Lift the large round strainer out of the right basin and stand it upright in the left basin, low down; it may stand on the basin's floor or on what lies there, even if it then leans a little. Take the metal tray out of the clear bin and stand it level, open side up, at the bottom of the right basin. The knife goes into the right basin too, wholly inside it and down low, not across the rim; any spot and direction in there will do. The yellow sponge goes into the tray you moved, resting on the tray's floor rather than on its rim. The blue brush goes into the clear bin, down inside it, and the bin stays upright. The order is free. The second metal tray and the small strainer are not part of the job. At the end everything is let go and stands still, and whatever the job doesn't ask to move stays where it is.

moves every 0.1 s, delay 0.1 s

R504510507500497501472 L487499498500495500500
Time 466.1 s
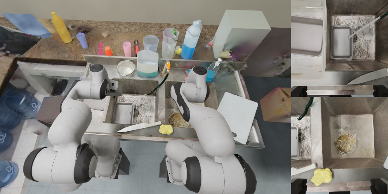C560 R565721377499600501600501491078e556638261 L438726382500600498600500495079e432638268

R509519514499494501472 L475499497500491500500
R514530522499490502486 L461498494500486500500
R518539527498488502508 L452498490500483500500
R519542529497488502500 L451499487500482501500
R519543531497487502500 L453500483499482501500
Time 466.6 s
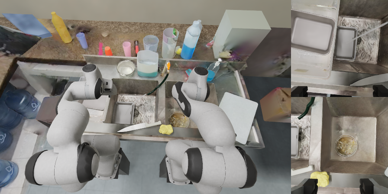C560 R568728381497600501600503499051e557635269 L427725382501600499600499507078e434638267

R518542533497486502500 L455500481499482501500
R518542535497486502500 L455500480499481501500
R513531527498490501500 L468501484499486501500
R513532528498490502500 L468501482499486501500
R513533528499489502500 L467502480499485501500
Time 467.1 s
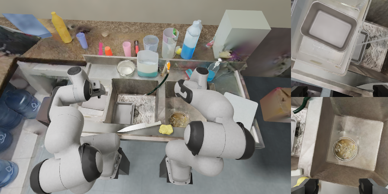C560 R574741390496600498599505513049e561631289 L412724377501600500596499527078e437640264

R514537531499488503500 L462501477498483501500
R511530525499491503500 L471502480498487501500
R511534526498490503500 L470501479499486501500
R512536527499489503500 L469502477499485501500
R514540530499488503500 L464502474499483501500
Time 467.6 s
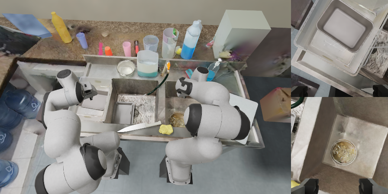C560 R579751398494600495597507525049e562632305 L400723372501600500590499543078e441641263

R511532524499491502500 L473502478498487500500
R512536524499490502500 L473502476498486500500
R512539525499489502500 L472502475498485500500
R513543526499488503500 L467502471499483501500
R511535521499491502500 L475501476499487501500
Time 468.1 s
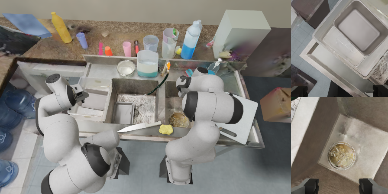C560 R582763405492599493592510537049e563636321 L388723364500600501581499558078e445642262

R513539520499490502500 L474501474499486500500
R513541520499489502500 L474501472499485500500
R514546522499488503500 L469502468498483500500
R510537518500491503500 L477502474498487500500
R509541518500490503500 L476501472498486500500
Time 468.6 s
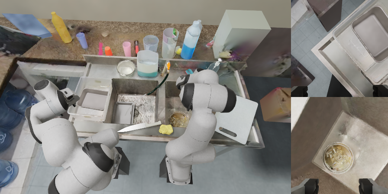C560 R586775411491599489587513548049e565643335 L378723355500600501570499571078e449642262

R508544517500489503500 L475500470498485500500
R509548518500487503500 L471500466498483500500
R507539515500491503500 L477499472498487500500
R507542514500491503500 L477499471498486500500
R506545513500490503500 L477499469498485500500
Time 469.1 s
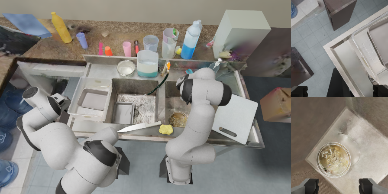C560 R589789415491599486579516559049e567652347 L369723346500600502557499582078e452643263

R506549513500488504500 L473500464498483500500
R504540511500491503500 L479500471498487499500
R504543510500490503500 L487500481498492499500
R504545509500489503500 L495501491498496499500
R504550509500487503500 L498501496497498499500
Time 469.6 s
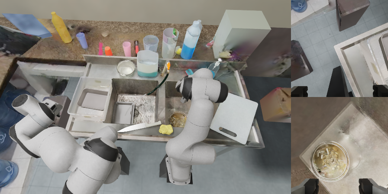C560 R590802417490598483571519568049e571662356 L362723336500600503544498590078e455643264

R504540507500490503500 L499502497497498499500
R503543506500490502500 L499502497497499499500e494500498
R503546505500489502500 L499501497e494500497
R502550504500487502500
R502541503501490502500
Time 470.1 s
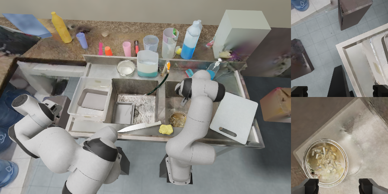C560 R590816418489597480562522575049e574672363 L361723335500600500543500590078e455643264

R502544502501489502500
R501545502500489503500
R501547502500488503500
R501540502500490502500
R501537502501491502500
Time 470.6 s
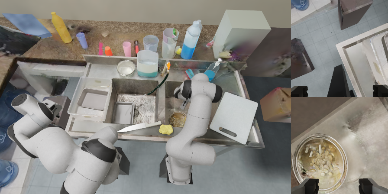C560 R590830417489597478551525582049e576684367 L361723335501600500543500590078e453643264

R501533503501492502500
R501529503501493502500
R501525503501494502500
R501522503501494501500
R501519502501495501500
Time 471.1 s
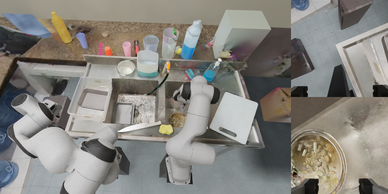C560 R590840417489596476545526586049e577692370 L361723335501600500543500590078e453643264

R501517502502495501500
R501516502502496501500
R501515502501496501500
R501514501501496501500
R501512501501497501500
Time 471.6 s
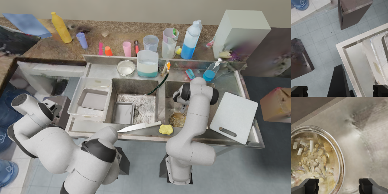C560 R590844417490596475541527587049e578696371 L361723335501600500543500590078e453643264

R500509501
R500507502
R501505502
R501504501
R501504501
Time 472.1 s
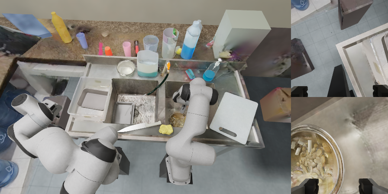C560 R590846417490596475540527588049e578698371 L361723335501600500543500590078e453643264

R501504500
R500504500
R500503500
hold
hold
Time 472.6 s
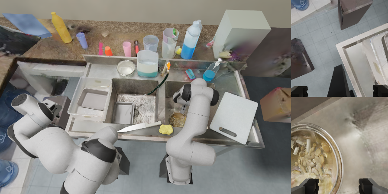C560 R590847417490596476539526588049e579699371 L361723335501600500543500590078e453643264

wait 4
R499511496
R499522493
R499524493
R499528493
R499527495
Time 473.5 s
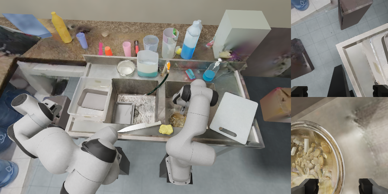C560 R590851415490596476539526588049e579702371 L361723335500600500543500590078e453643264

R499524497
R499520498
R500517499
R500514500
R500512500
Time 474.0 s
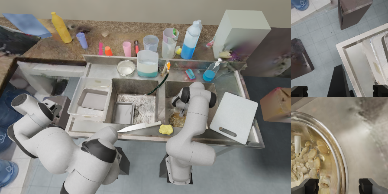C560 R589859413490596476539526588049e580708372 L361723335500600500543500590078e453643264

R500511500
R500511499
R500510499
R500508500
R500505501
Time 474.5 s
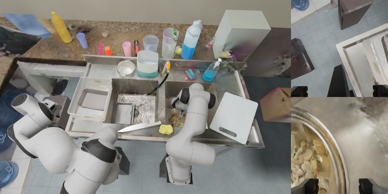C560 R589862412490596476539526588049e580712372 L361723335501600500543500590078e453643264

R500503501500500500460
R501502501500500500460
R501501501500500500466
R500501500500501500487
R500501500500501500490
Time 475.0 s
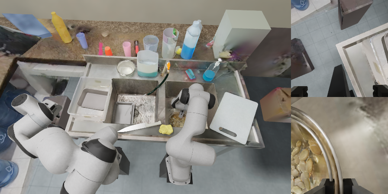C560 R589863413490597476538526589010e580712372 L361723335501600500543500590078e453643264

R500501500500501500490
R500501500500501500490
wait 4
R500489500
R500478500
R500462500
R499447500
R499429497
R498417493
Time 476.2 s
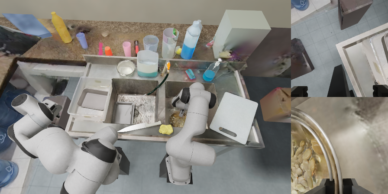C560 R589859415490597477539525589009e580708372 L361723335501600500543500590078e453643264

R497430489
R496428485497499501491
R495427483497499501491
R495442482496499501491
R495456482496500501491
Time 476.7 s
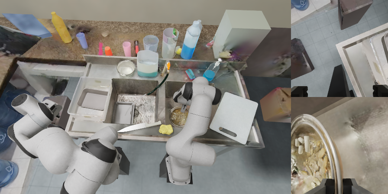C560 R590839417491597479539523589009e580692369 L361723335501600500543500590078e453643264

R495470483497500501491
R495480483497500501491
R495485485497500501491
R496486487497500501491
R497486490
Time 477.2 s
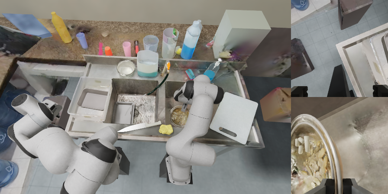C560 R589833415490597478539524589009e579685367 L361723335501600500543500590078e453643264

R498487493
R499491496
R499496498
hold
R500503501
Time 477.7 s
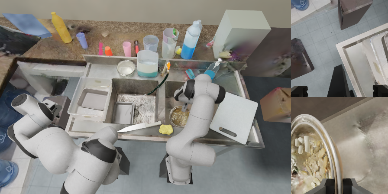C560 R589829412490596476539526588009e579681366 L361723335501600500543500590078e453643264

R500504501
R501504502
R501504502
R501504502
R501504502
R501504502
R501504502
R501504503
R501503503
R501502503
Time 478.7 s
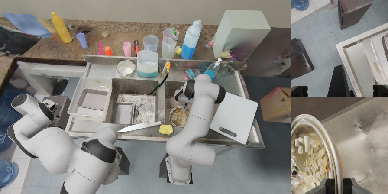C560 R589829412489596476539527588009e579681366 L361723335501600500543500590078e453643264

R501501502
hold
hold
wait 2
R496487500501495500491
R492474501501490500491
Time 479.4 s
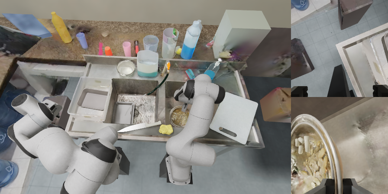C560 R589830413490596476539526588009e579681366 L361723335501600500543500590078e453643264

R485453502502484500491
R480434501502478501491
R475419496501474500491
R480432491500480500491
R478430487500479500491
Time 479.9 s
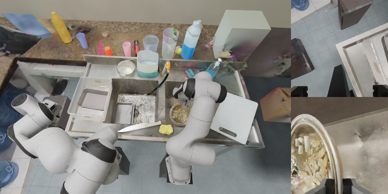C560 R585817417494597477520524595009e577672362 L361723335501600500543500590078e453643264

R477429484501477500491
R475424483501474500491
R473417482501472500491
R479435482501479500491
R478434481501479500491
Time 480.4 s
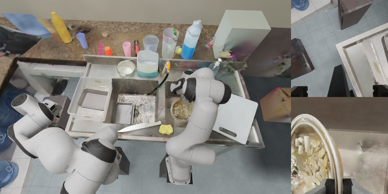C560 R577793417500598478494522597009e571656350 L361723335501600500543500590078e453643264

R476436479501477500491
R471432479501473500491
R461433479502472500491
R454436479502472500491
R450449481501478499491
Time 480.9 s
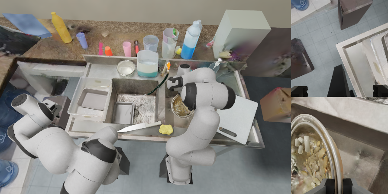C560 R568772415506598481466520592009e565644336 L361723335501600500543500590078e453643264

R450462483500484499491
R451472486500488500491
R465482488500492500491
R464489491499494501491
R461493492499496501491
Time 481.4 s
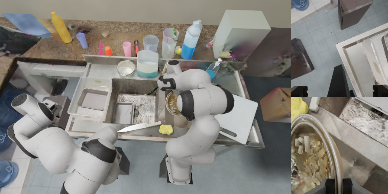C560 R551760412511598484450519584009e559638326 L361723335501600500543500590078e453643264

R454495494499496501491
R459495495499497501491
R456495497499497501491
R455496500499497501491
R451497501499497501491
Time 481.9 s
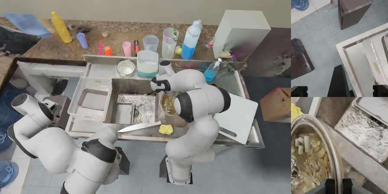C560 R538759411512598485445519582009e556638326 L361723335500600500543500590078e453643264

R459499501498498501491
R457500502498497501491
R455501503498497501491
R451501504498496501491
R459501503498497501491
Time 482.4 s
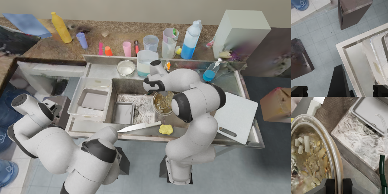C560 R523758411512598485442519579009e553639328 L361723335500600500543500590078e454643264

R457502503498497500491
R456502503498497500491
R451502504498496499491
R459501503498497500491
R457502503498496500491
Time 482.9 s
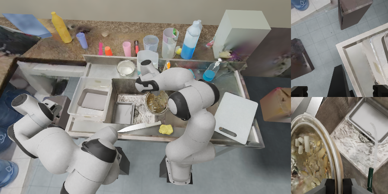C560 R508758412512598485439519577009e549642332 L361723335500600500543500590078e454643264

R456503503498496500491
R452504504499495499491
R460504503499496499491
R459512502498496499491
R459518502498496499491
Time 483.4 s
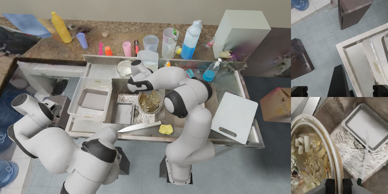C560 R493759413513598486435519573009e545645337 L361723335500600500543500590078e454643264

R456524502498495499491
R464521501498496499491
R470529501497497499491
R476536501497497499491
R479543501497497498491
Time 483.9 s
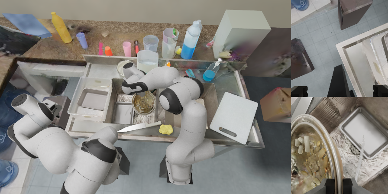C560 R481766412515598486432521570009e540651344 L361723335500600500543500590078e454643264

R483536501498498499491
R486540501
R489543502500498500491
R492547501500497499491
R493539501
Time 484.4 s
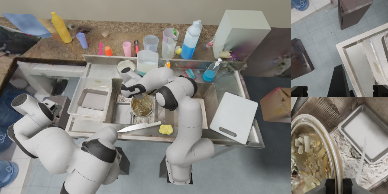C560 R478780412517597483430524568009e537660351 L361723335500600500543500590078e454643264

R492541500
R492543500500498500491
R492547500500498499491
R492539500
R493542500
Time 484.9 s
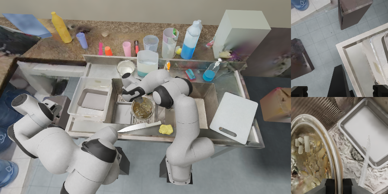C560 R478795412518597482429526566009e534668357 L361723335500600500543500590078e454643264

R493544501501498500491
R494548501501498500491
R494540501
R495542500
R496544501
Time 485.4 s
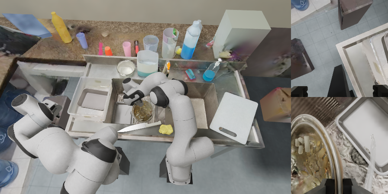C560 R478810411519596481429526565009e531678362 L361723335500600500543500590078e454643264

R496548501
R496540501
R496543501
R496544501
R497548502
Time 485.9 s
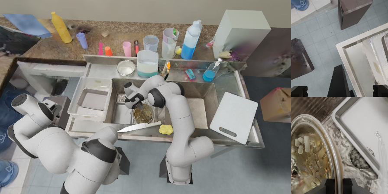C560 R479824411519596481429526565009e529689365 L361723335500600500543500590078e454643264

R496540502
R496543501
R495545502
R495547502
R495541502
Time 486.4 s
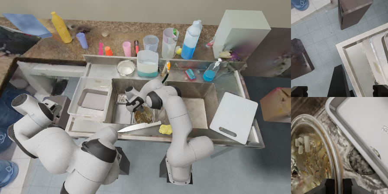C560 R480839411519596481429527565009e527700367 L361723335500600500543500590078e454643264

R495538502
R495533502
R495528503
R495526502502498499491
R496524501501497499491
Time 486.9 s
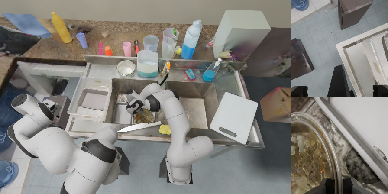C560 R479850411518596481429526566009e525711368 L361723335500600500543500590078e454643264

R496522500501497499491
R497520499501497499491
R498518499501497499491
R498517498501497499491
R498517498501497499491
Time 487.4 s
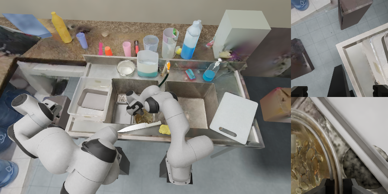C560 R479855412518596481430526566009e524716367 L361723335500600500543500590078e454643264

R498514498501497499491
R498511499501497499491
R498508499501497500536
R498506499501497500536
R498505498501497500532
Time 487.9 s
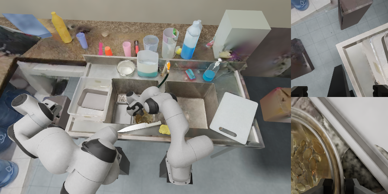C560 R479858412519596481430526566024e524719367 L361723335500600500543500590078e454643264

R498505498501496500510
R497505498501497500500
R497504499
R498502500
hold
